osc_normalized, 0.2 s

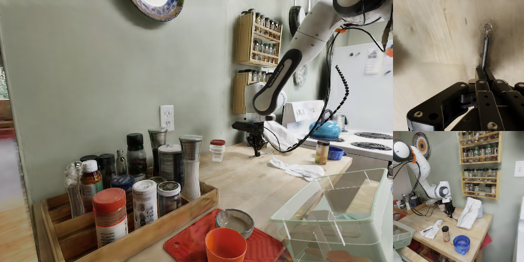R 538 -60 15, -4 -14 -99, 97 -25 -1, 5. Camera 51 773 310, 74 -65 -19, -66 -75 1

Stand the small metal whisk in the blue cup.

[-0.124, 0.058, 0.153, 0.077, 0.009, 0.088, 1.00]
